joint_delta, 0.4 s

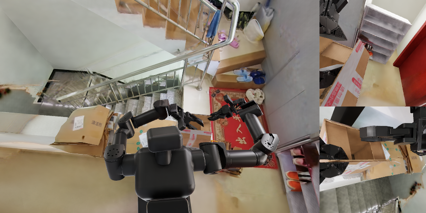R joints -5 -78 13 -87 -41 9 87, 343 -376 300, -9 77 -63, 93 -17 -34, 3. L joints -58 6 -76 -80 -12 -24 -52, 274 -285 306, -33 -76 -57, -24 65 -73, 56. Camera -124 17 1450, 46 -2 -89, -6 -100 -1

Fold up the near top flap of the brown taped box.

R505496497497496500496497 L516552484326502614492501
